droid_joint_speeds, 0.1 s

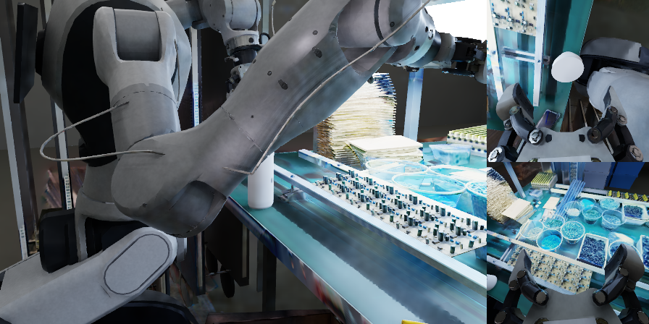R joints -93 -37 134 -109 -11 -24 65, 454 -448 326, 90 36 -24, 37 -93 0, 126. L joints -18 -68 4 -117 -19 16 -61, 279 -65 214, 10 -34 -94, -97 -26 -1, 122. Camera -72 -983 334, 32 92 -23, 94 -33 0

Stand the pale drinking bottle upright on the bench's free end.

[0.00, 0.00, 0.00, 0.00, 0.00, 0.00, 0.00, 0.00, 0.10, -0.06, 0.12, 0.03, 0.08, 0.01, 0.09, 0.12]
